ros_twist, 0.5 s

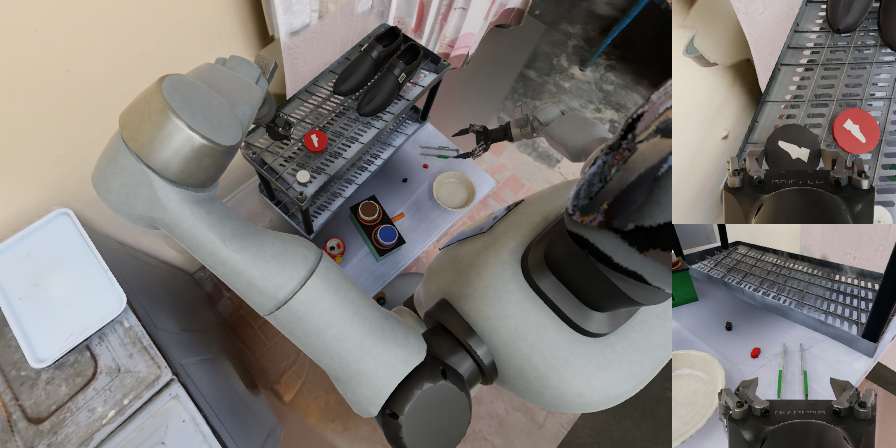R 359 -488 50, 55 60 -58, 74 -68 0, 86. L 613 41 332, 25 -29 -93, -87 -48 -9, 68. Camera 88 256 1091, 27 -21 -94, -62 -79 0

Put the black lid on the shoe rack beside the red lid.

right_twist: {linear: {x: 0.000, y: 0.000, z: 0.000}, angular: {x: 0.00, y: 0.00, z: 0.00}}
right_gripper: {position: 0.086}
left_twist: {linear: {x: 0.000, y: 0.000, z: -0.032}, angular: {x: 0.00, y: 0.00, z: 0.00}}
left_gripper: {position: 0.057}
